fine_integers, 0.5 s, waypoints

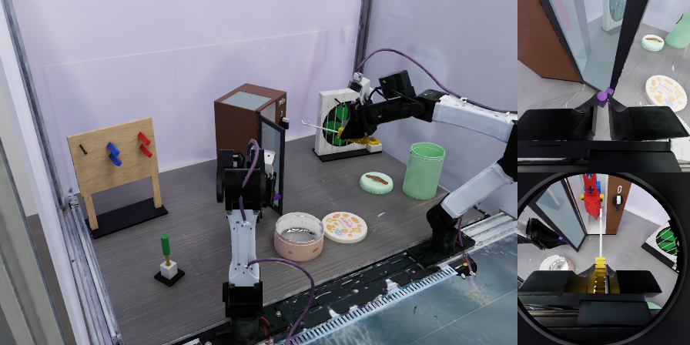R 298 -172 264, 78 45 -44, 50 -86 0, 19. L 339 55 110, 61 -77 -20, -78 -62 1, 16. Camera -624 606 853, 75 -40 -52, -47 -88 0
29792,-17217,26435,-23727,-6403,-14754,1906,33913,5490,10974,18786,-8984,15243,1609

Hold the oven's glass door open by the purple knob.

29862,-17117,26486,-23722,-6385,-14822,0,34162,6562,10779,19144,-8595,15503,22
